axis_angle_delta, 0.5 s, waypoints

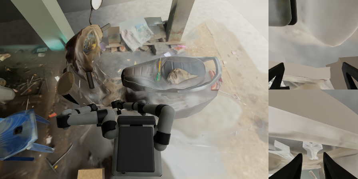R 385 230 -404, 47 25 -84, -35 93 8, 32. L 201 330 -316, -2 0 -100, -5 100 0, 89. Camera -177 -9 975, 47 3 -88, 2 -100 -2

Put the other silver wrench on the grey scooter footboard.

right position: -0.2 0.3 2.3; rotation: 0.87 0.13 0.48 0.2; gripper: 3.7
left position: 0.0 0.0 0.0
